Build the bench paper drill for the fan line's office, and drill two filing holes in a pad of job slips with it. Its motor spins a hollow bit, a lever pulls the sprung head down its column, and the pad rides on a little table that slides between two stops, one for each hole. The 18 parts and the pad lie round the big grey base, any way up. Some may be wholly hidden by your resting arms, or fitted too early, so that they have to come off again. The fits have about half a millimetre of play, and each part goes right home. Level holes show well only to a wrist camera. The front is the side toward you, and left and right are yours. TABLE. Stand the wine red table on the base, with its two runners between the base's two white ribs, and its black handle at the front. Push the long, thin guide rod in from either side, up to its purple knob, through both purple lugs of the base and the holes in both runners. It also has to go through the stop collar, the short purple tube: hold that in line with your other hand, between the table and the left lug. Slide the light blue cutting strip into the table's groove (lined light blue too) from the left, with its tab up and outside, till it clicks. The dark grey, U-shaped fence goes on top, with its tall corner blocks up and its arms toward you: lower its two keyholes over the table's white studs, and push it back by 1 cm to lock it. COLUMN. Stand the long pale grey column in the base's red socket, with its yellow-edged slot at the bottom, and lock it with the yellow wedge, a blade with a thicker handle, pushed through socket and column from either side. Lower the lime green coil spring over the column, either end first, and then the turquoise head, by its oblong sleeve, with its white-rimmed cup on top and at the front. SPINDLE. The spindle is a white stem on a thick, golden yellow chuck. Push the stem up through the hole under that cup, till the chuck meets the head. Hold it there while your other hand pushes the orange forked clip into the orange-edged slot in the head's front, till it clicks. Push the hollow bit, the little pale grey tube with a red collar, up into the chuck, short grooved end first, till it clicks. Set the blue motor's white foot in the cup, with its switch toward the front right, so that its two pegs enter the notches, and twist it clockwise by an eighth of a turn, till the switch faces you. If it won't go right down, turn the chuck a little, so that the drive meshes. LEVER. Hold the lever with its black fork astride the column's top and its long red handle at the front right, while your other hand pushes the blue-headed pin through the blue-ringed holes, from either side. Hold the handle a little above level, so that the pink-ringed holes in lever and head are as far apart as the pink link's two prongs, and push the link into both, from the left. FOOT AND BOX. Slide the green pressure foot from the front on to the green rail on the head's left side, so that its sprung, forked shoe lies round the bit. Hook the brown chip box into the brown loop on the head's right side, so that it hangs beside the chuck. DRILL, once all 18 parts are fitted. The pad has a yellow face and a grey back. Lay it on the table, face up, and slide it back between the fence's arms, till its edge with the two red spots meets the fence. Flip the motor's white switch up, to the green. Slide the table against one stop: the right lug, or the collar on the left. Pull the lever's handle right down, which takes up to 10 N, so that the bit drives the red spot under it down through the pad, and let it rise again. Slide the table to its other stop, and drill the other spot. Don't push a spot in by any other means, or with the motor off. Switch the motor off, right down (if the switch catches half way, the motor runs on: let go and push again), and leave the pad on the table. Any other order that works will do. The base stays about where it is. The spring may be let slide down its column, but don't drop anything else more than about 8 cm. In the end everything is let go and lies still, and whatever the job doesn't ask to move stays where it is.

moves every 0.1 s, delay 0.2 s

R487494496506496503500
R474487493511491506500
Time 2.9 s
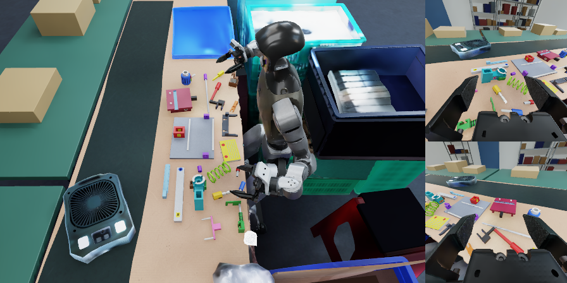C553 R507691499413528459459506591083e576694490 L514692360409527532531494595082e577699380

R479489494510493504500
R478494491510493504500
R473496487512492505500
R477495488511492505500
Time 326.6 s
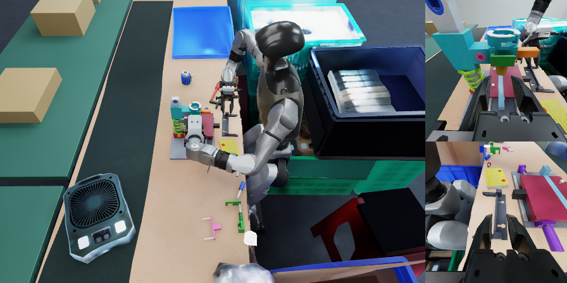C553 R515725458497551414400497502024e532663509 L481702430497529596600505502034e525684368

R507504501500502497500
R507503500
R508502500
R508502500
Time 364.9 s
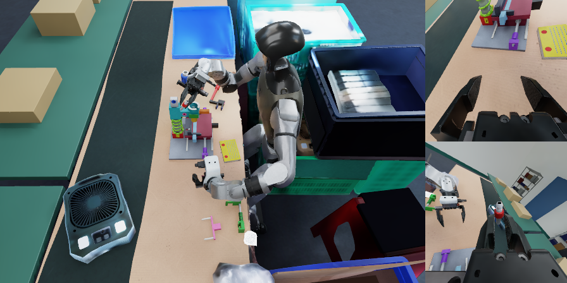C553 R473665415461516409414457529014e515689474 L489720383468563570595519526069e546675353

R507512529495506480490e508504513
R509512526496505482490e508504512
R511512523497504484490e508503511
R512512520498503486490e508503511
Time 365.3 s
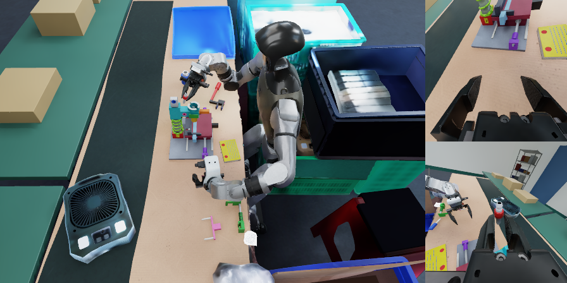C553 R474669427457520412410482539014e518691479 L489720383468563570595519526069e546675353

R512511516499502488490e507502509
R511510512499502490490e506502507
R509509509500501492490e505502506
R507507506500501494490e504501505
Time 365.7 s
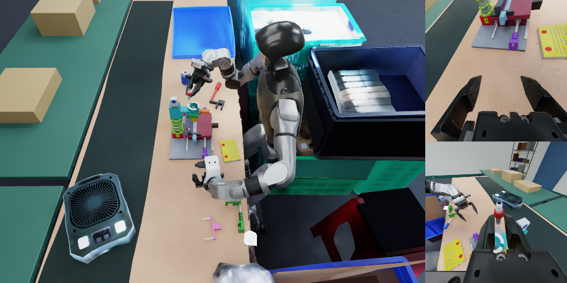C553 R478672434457524413410497544014e521691482 L489720383468563570595519526069e546675353

R505505504501500496490e502500503
R504504501e502501501
R501503500
R500503500
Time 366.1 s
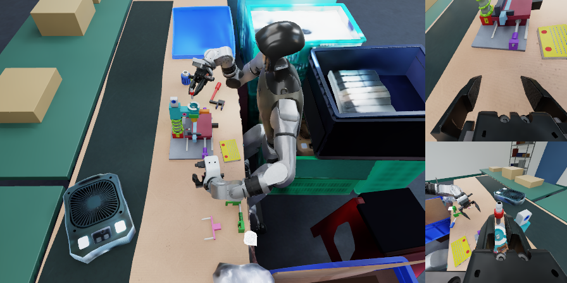C553 R480673435458525413410503544014e522692484 L489720383468563570595519526069e546675353

R499503500
R499502500
R500502499
R500502499
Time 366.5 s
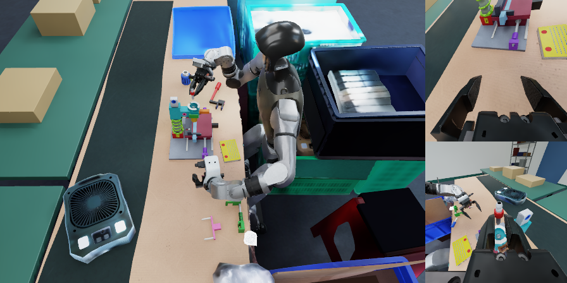C553 R480673435458526413410503544014e522692484 L489720383468563570595519526069e546675353

hold
hold
hold
hold
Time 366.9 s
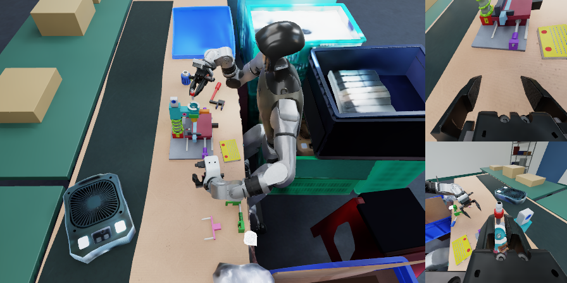C553 R480674435458526413410502544014e522692484 L489720383468563570595519526069e546675353

R503501505 L500497501501500499500
R506503510 L500494502503500497500
R508502514 L500491504504500496500
R509501514 L499490504505500496500
R510501513 L500490505505500495500
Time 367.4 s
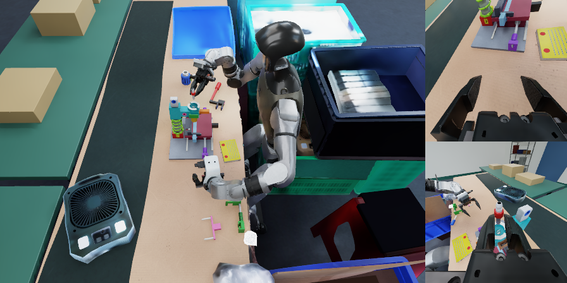C553 R481675438457527414411502545014e524692486 L489719384469563572595516526069e546675353

R511501513 L500490505505499495500
R508499509 L500493503503499496500
R509502505 L499493504503500497500
R511506502 L498493505504500497500
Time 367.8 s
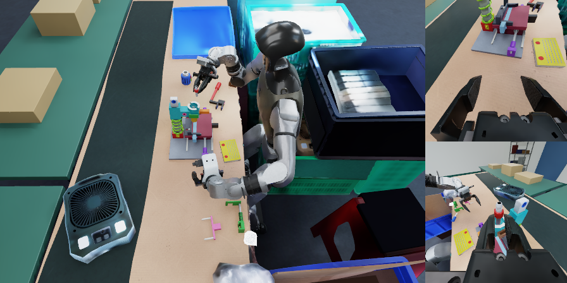C553 R483676443457527414411502546014e528694488 L489716385472561574596509528069e546674353

R514509501 L499493506505500496500
R514509500e521508505 L499493507505500496500
R514509500e522507506 L499493508505500496500
R514508500 L499494508505500495500
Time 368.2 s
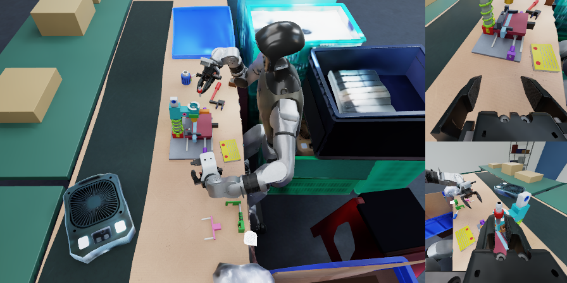C553 R487680444457527414411502545014e533696490 L488714386474559577596504529069e545674353

R514507500 L500494508505500495500
R510504500 L500496507504500496500
R508506498 L500496507504500496490
R508509497 L499495508505500496490
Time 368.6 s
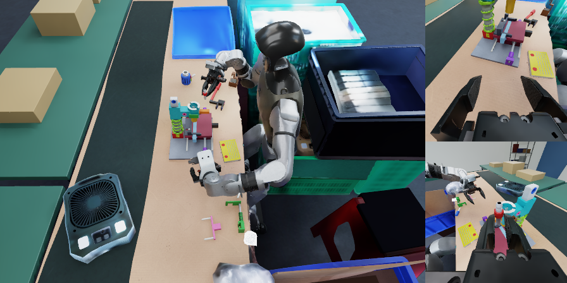C553 R491683445457527414411502545014e540698491 L488712388476556579595498530069e544673353

R509513497 L499494510505501495494
R508514497 L500494510506501494500
R508514497500500502490e524502501 L500494510506500494500
R508514497e524501501 L500494509506500494500
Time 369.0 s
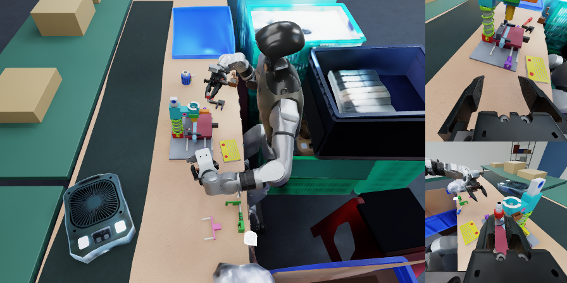C553 R494687444458527413411503545014e547700490 L487710390479553582595492530060e543674353

R506508497 L500495507504500496500
R503508497 L499495509504501496489
R500512499 L499494510505501495489
R500517501 L499493511506500494494
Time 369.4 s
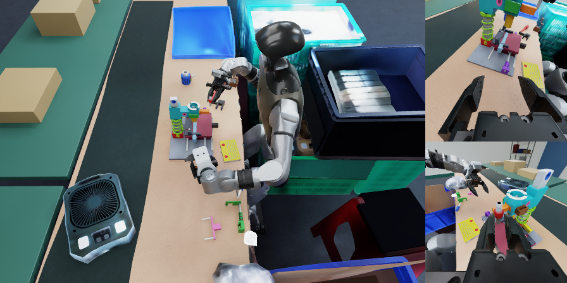C553 R496691444457526414411500545014e553700490 L487708392481550584594485530055e541674354

R499517501 L499494511506500493500
R500517500 L499493511507500493500
R500512500 L499494509505500495500
R498512500 L499495508505500495491
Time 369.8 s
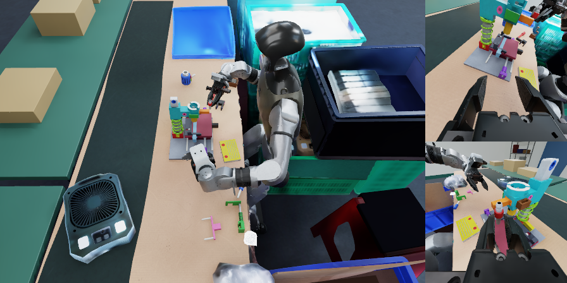C553 R495697444456526414411500545014e556701489 L486706396484546588593477529049e540674354

R495512501 L499495509505500495491
R494515502 L499494511506500495495
R493514502 L499494510505500494500
R493514501 L498493511506500495500
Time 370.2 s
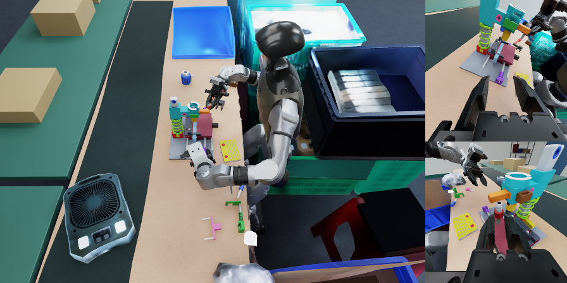C553 R493702445456526414411500545014e557701489 L486704398486542590591470529041e538675355

R494513501 L498494510505501495500
R493512499 L498494511506500494490
R491512498 L498493511506500493490
R490512497 L498492512507500493494
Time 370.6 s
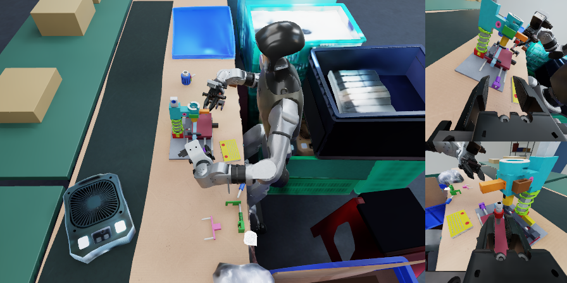C553 R491706446456526414411500546014e555702488 L485702401488537592589463527036e536675356

R491512498 L497492513507500493500
R493510498 L497493511506500494500
R493509494 L498494511506499494490
R492508491 L497494511506499494490
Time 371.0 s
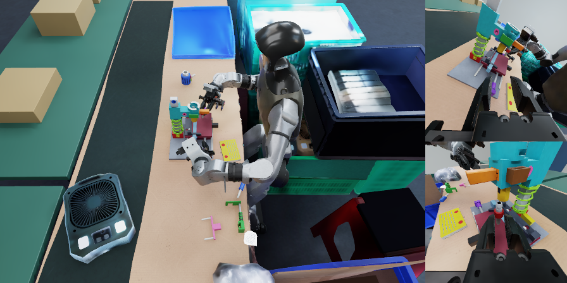C553 R487711445456527414411500546014e552702486 L485700405490531595585454524031e534676357

R491507489 L497492513507500494495
R490508489 L497491513507500494500
R491507489 L497493511506500493500
R492505487 L497492513507500493490
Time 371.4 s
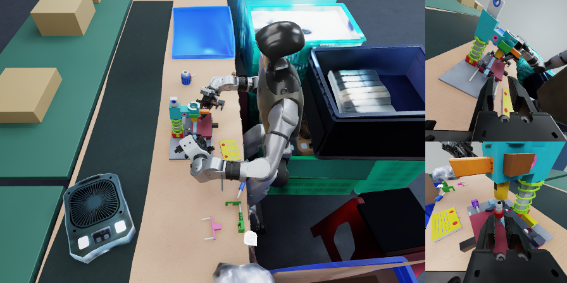C553 R484714442457526414411501545014e549703484 L484698408491525596581446522021e532677358

R493503485 L497492515508500492490
R493502484 L497491516508500492494
R494502484 L496491515508500492500
R497500489 L496491515508500492489
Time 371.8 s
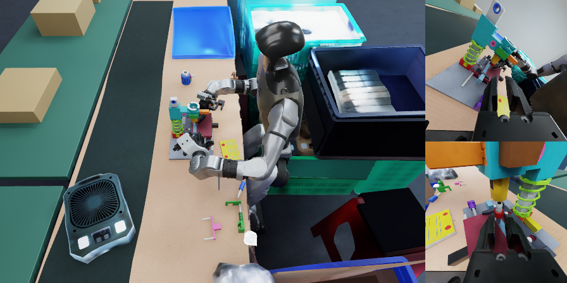C553 R481716438457527414411501545014e546703482 L483696413492518598576437517012e530678360

R499499494 L496491516508500492489
R500498497 L497490517508500492500
R500498497 L497490515508500493500
R500498498 L496490514507500494500
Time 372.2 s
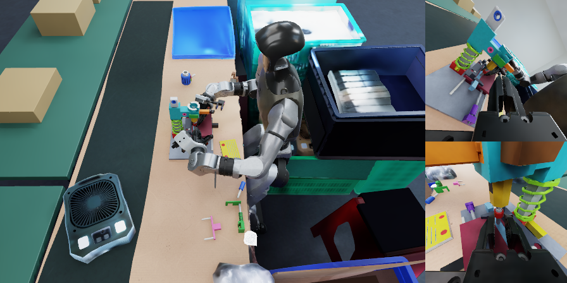C553 R480716436457527414411501545014e545704481 L482694417493511599570429513000e528679362

R501498497 L496491514507500494500
R500498498 L497492514506500494500
R500498499 L497492513506500495500
L497492512506500496500
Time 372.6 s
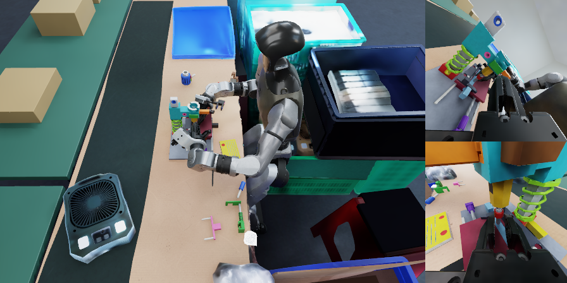C553 R480716435457527414411501545014e545704481 L481692422492503600562422507000e526681364

L498492511505500497500
L499494508504500498500
L499494508503501498500
L500495509504501498500
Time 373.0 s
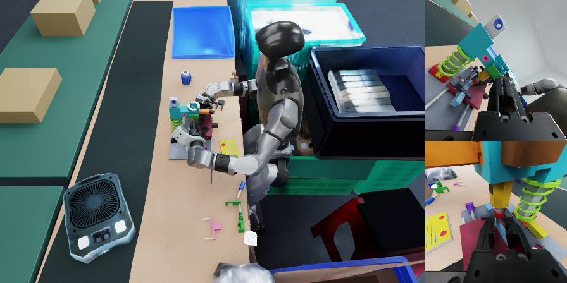C553 R480716435457527414411501545014e545704481 L480691424491499600558419504000e525682366

L499496509504501498500
L499495509504501498500
L499496508503501498500
L499495508503501498500
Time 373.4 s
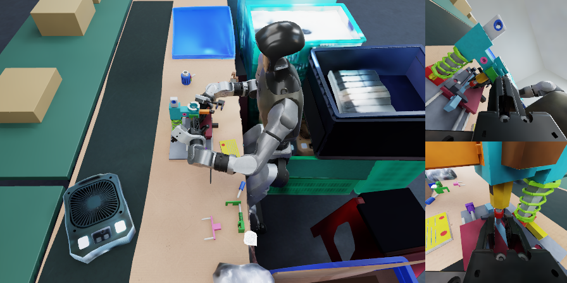C553 R480716435457527414411501545014e545704481 L480690427491496599556417502000e525683367

L499495509503501499500
L499495509503501499500
L499494509503501499500
L499494509503501498500
